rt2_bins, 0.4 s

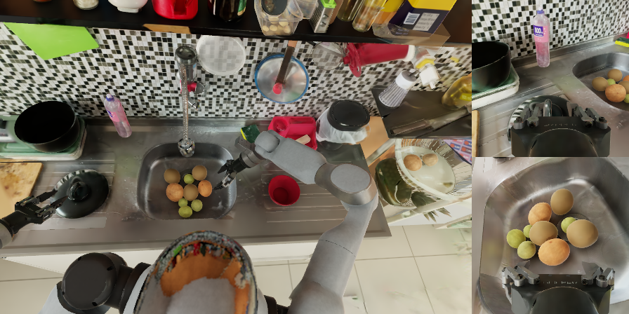R 453 72 92, -29 54 -79, 95 5 -31, 92. L 202 536 236, 83 -17 -53, -20 -98 0, 40. Camera -2 -3 1113, 50 2 -87, 23 -97 11

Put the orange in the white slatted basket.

0 125 133 121 128 128 128 21 128 128 128 128 128 128 155
